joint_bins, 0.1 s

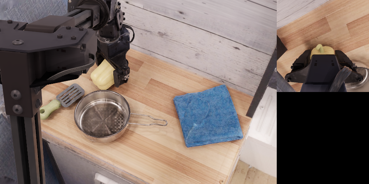R joints 19 28 7 2 56 43, 345 115 24, 0 -1 -100, -43 -90 1, 50. Camera -26 -140 586, 51 27 -82, 47 -88 0

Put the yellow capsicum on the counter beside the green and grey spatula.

128 128 128 128 128 128 255
